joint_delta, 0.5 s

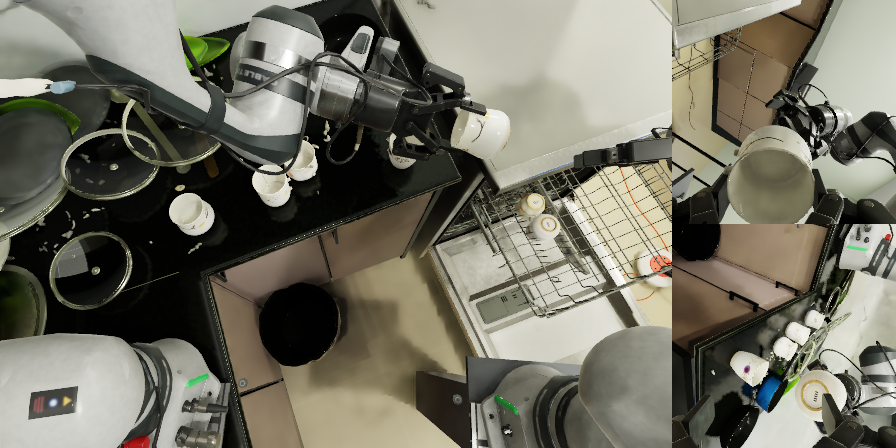R joints -43 12 6 -138 48 96 89, 370 -328 188, 1 92 -40, -41 37 83, 89. L joints 11 26 -40 -130 -91 120 34, 393 -159 222, -18 -97 -17, 42 -23 88, 66. Camera 66 -2 718, 32 6 -94, 7 -100 -4

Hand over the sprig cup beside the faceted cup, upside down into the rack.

R473598535516623361406500 L513568481502403467571460
